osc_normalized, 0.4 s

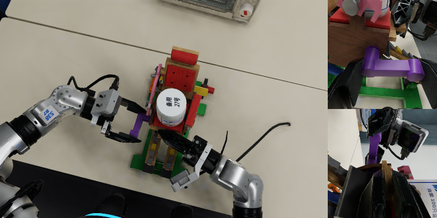R 262 -10 150, 30 95 -1, 0 1 100, 8. L 270 42 130, -8 -96 -26, -99 4 15, 60. Camera 143 -40 808, 25 6 -97, 23 -97 0

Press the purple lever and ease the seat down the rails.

[-0.067, -0.002, -0.032, 0.000, 0.000, 0.000, 1.00, -0.067, 0.002, -0.033, 0.000, 0.000, 0.000, 0.53]
